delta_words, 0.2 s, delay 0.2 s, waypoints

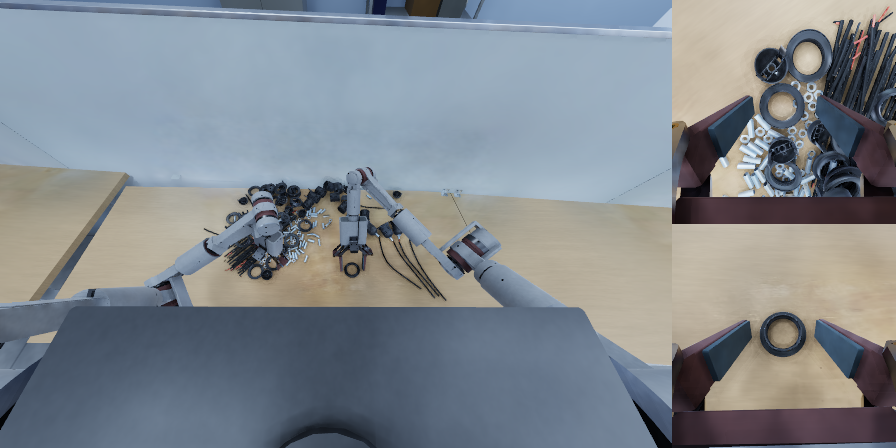R 65 726 236, 3 82 -58, -100 0 -4, 69. L -218 712 255, -17 98 -11, -84 -8 54, 67. Base. Head 0 60. Camera 744, 1 87 50, 100 -1 0

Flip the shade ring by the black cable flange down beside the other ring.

R right 1 up 15 away 4 tipaway 0 open 1 L right 3 down 12 near 1 open 1 B500500500 E500498
